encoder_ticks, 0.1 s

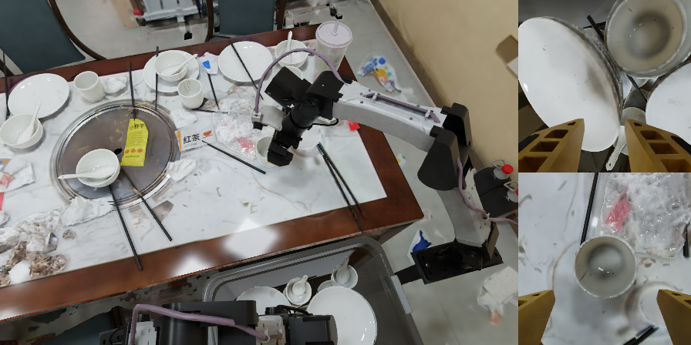R joints 42 133 123 -61 -6 -17, 379 -17 106, 17 30 -94, 87 -50 0, 94. L joints -101 120 47 8 0 89, -70 9 -86, -7 -41 -91, 16 89 -42, 35. Camera -37 137 811, 43 -11 -90, -24 -97 0
2531,3556,3445,1353,1985,1858,94,899,3418,2588,2137,2045,3060,35

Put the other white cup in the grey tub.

2531,3556,3445,1353,1985,1858,94,899,3431,2589,2139,2044,3059,36
